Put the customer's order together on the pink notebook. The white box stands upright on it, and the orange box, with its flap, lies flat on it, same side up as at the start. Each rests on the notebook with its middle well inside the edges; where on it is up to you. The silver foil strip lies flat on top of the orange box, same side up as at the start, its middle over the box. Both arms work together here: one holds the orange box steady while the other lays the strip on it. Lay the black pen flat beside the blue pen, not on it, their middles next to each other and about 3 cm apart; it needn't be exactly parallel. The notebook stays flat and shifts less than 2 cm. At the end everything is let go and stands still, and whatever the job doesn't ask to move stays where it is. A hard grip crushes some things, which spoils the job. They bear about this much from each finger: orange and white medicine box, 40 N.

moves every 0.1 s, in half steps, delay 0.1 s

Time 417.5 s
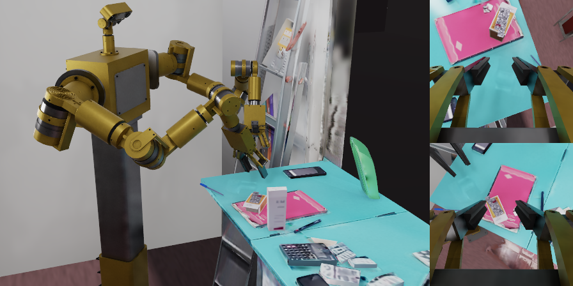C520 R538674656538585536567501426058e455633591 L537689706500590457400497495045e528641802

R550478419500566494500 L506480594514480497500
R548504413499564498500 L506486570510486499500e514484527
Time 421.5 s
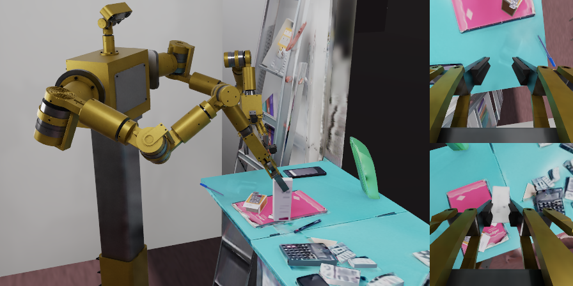C520 R560681641555583502504500400025e459633603 L538686725506594466402500481045e531639809

R536496578
R535496581500502500490
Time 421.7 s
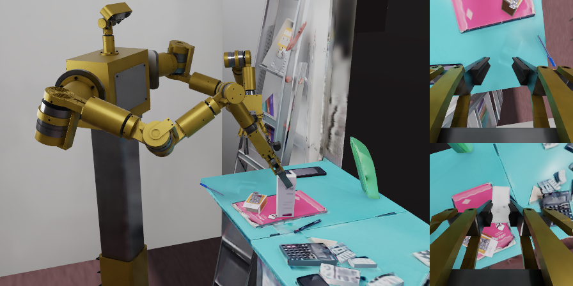C520 R564681648555583502503500400025e461630611 L538686725506594466402500481045e531639809

R535496581
R533498580
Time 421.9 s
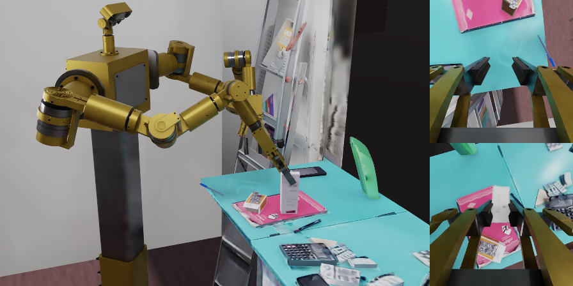C520 R568681655555583501502500400025e462626620 L538686725506594466402500481045e531639809

R529502575
R514512546
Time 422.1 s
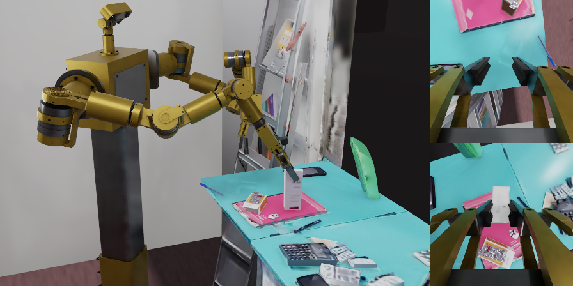C520 R572682662555583501501500400025e463622628 L538686725506594466402500481045e531639809

R502520523
R501516502500502500532
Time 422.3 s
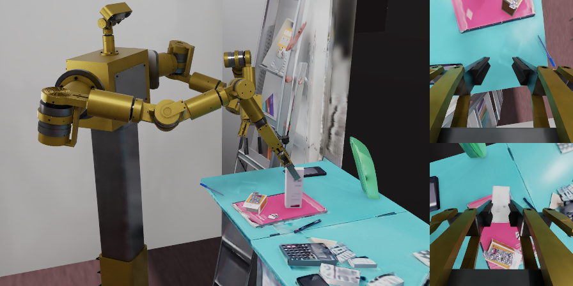C520 R573683666555583501502500400025e463620632 L538686725506594466402500481045e531639809

R498506501500502500532
R501500502500500500524
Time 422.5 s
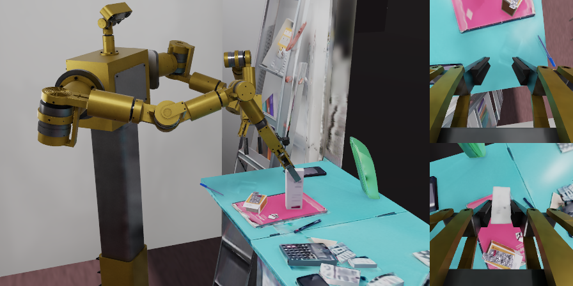C520 R573684666556583501502500400041e463620632 L538686725506594466402500481045e531639809

R501500502500500500506
hold
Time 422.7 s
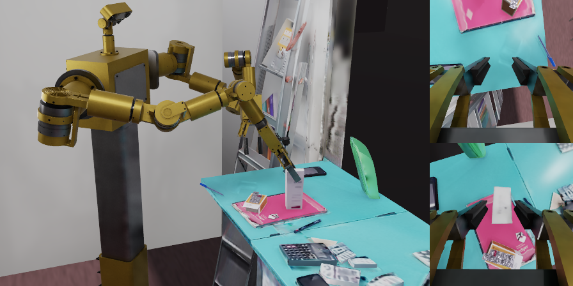C520 R573684666555583501501500400055e462620632 L538686725506594466402500481045e531639809

hold
hold
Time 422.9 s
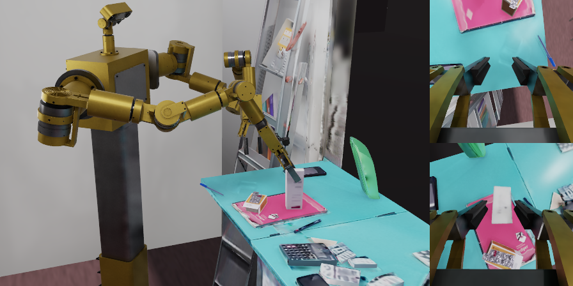C520 R573684666556583501501500400055e462620633 L538686725506594466402500481045e531639809

hold
R487482500
R477464500
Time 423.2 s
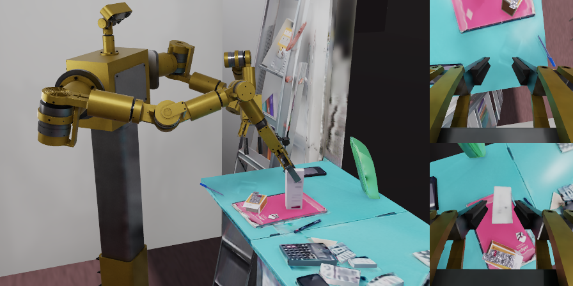C520 R573683667555583501501500400055e463620632 L538686725506594466402500481045e531639809

R469444496
R459432493
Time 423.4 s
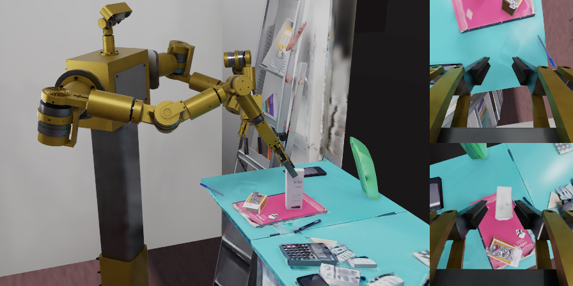C520 R569679667555583501502500400055e463620630 L538686725506594466402500481045e531639809

R492442454501488496494
R528456418501476496494
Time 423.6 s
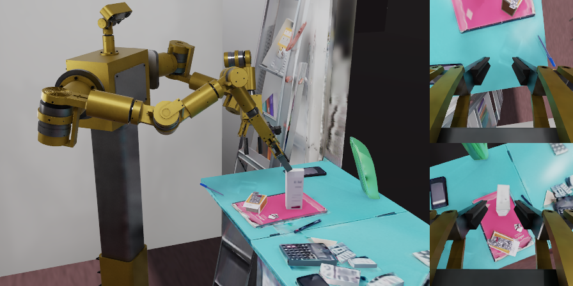C520 R566672666555583503504500400055e463621626 L538686725506594466402500481045e531639809

R541510394501480497495
R542552402501482497500
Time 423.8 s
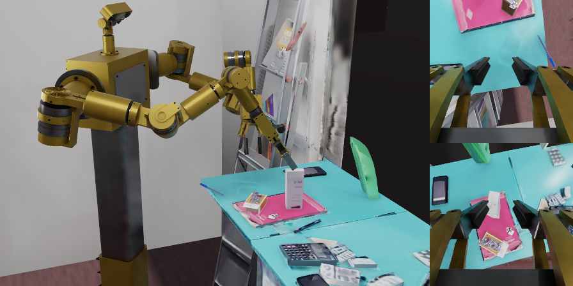C520 R569669658556582508514500401050e463621618 L538686725506594466402500481045e531639809

R536586415501484497500
R529606428502486499500
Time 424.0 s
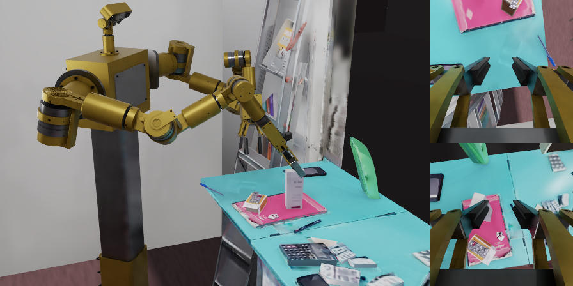C520 R574675649557581512522499402050e462624611 L538686725506594466402500481045e531639809

R520608438501490502500
R514598444501494502500
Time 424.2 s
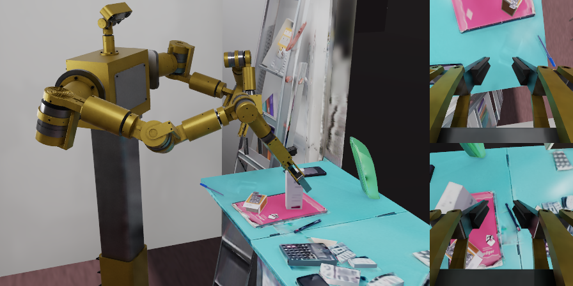C520 R577685642557581516528499404050e461629607 L538686725506594466402500481045e531639809

R506572464
R501552474
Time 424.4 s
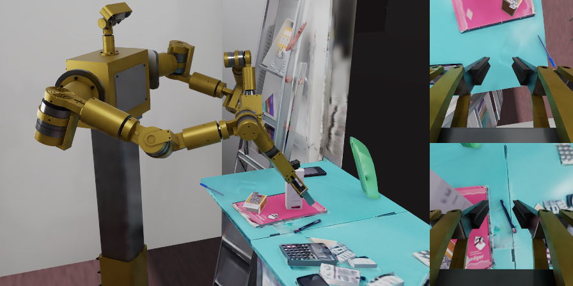C520 R579694637556581517530499405050e460632606 L538686725506594466402500481045e531639809

R500526489
R499512496
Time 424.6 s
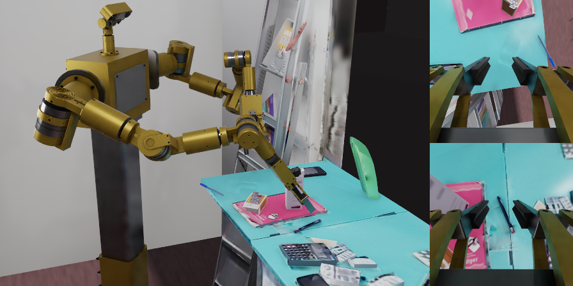C520 R579698636556581517530499404050e460634605 L538686725506594466402500481045e531639809

hold
hold
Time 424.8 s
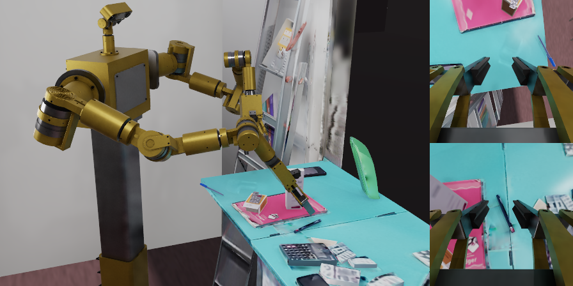C520 R579699635556581517529500404050e460634605 L538686725506594466402500481045e531639809

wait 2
R502516493500500500492
R505532490500498500492
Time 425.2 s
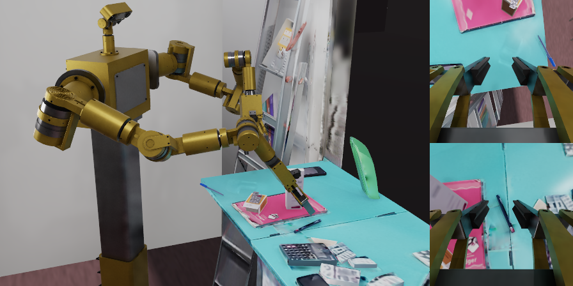C520 R579699635556581517530499404048e459634605 L538686725506594466402500481045e531639809

R502548489501498502488
R503554490501498502493
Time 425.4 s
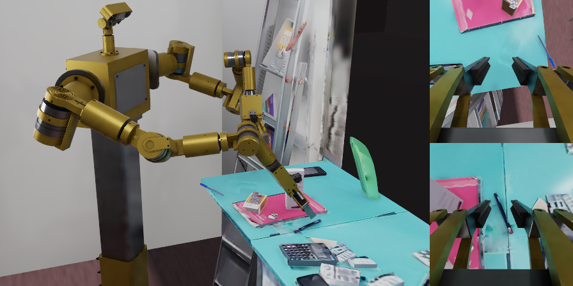C520 R580703633556581517530499405040e459635606 L538686725506594466402500481045e531639809

R501544496
R498530501
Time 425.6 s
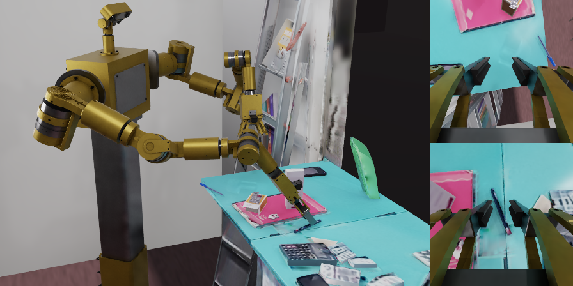C520 R580709632556581518531499405035e459636606 L538686725506594466402500481045e531639809

R499516503
R498508501
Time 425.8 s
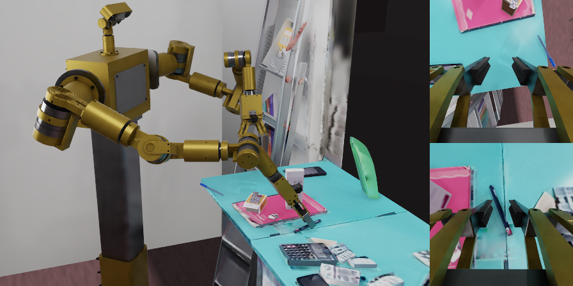C520 R580711632555581518531500405035e459636607 L538686725506594466402500481045e531639809

hold
hold
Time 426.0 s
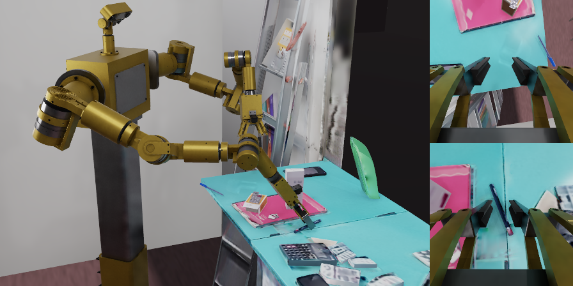C520 R580711632555581518531500405035e459637607 L538686725506594466402500481045e531639809

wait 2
R501504502500500500495
R499508503500500500495
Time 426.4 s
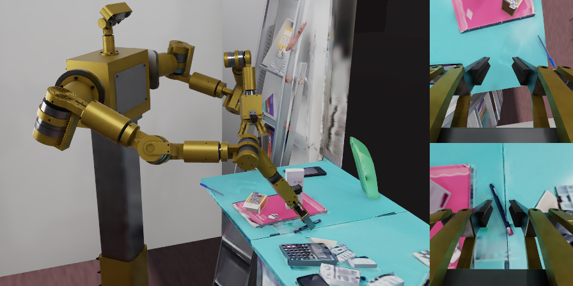C520 R580712632555581518531500405034e459637607 L538686725506594466402500481045e531639809

R499504503500500500489
R498502501500500500489
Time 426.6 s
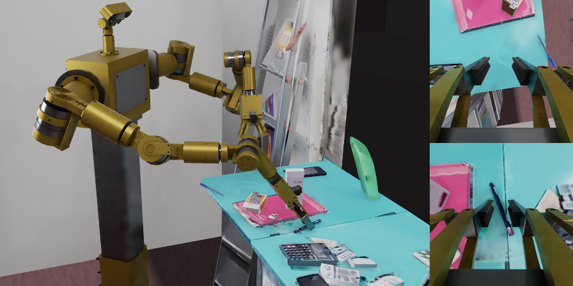C520 R580712632555581518531500405029e459637607 L538686725506594466402500481045e531639809

R500500500500500500489
R500500500500500500489
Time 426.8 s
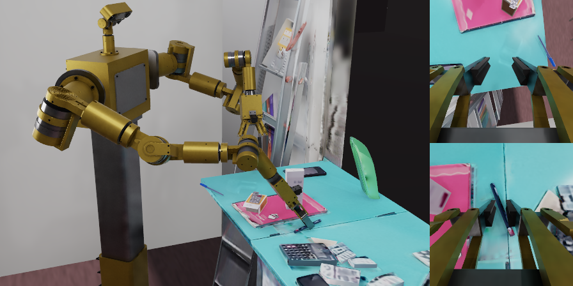C520 R580712633556581518531500405020e459637607 L538686725506594466402500481045e531639809

R500498500500500500491
R500500500500500500493
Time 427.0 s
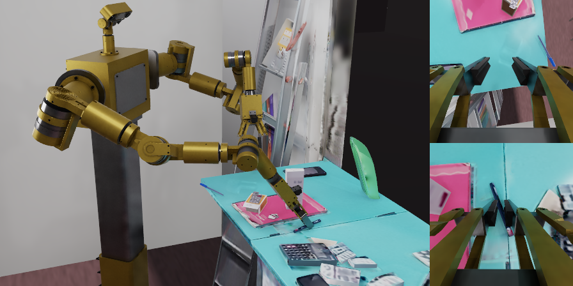C520 R580712633555581518531500405013e459637607 L538686725506594466402500481045e531639809

R502500499500500500493
R500500500500500500495
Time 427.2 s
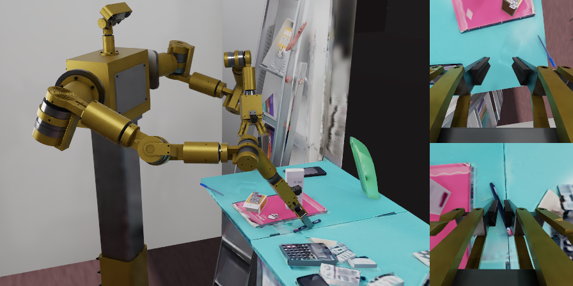C520 R580712633555581518531500405012e459637607 L538686725506594466402500481045e531639809

R500500500500500500495
R499480498500500500504
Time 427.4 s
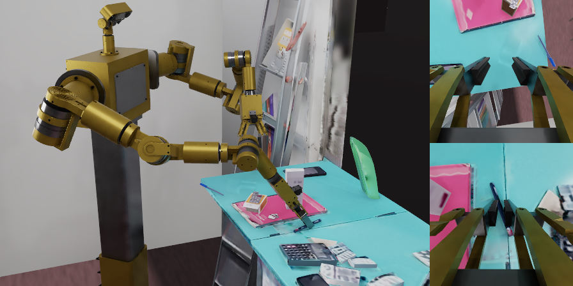C520 R580712633556581518531500405012e459637607 L538686725506594466402500481045e531639809

R498458501
R472436506499486498500
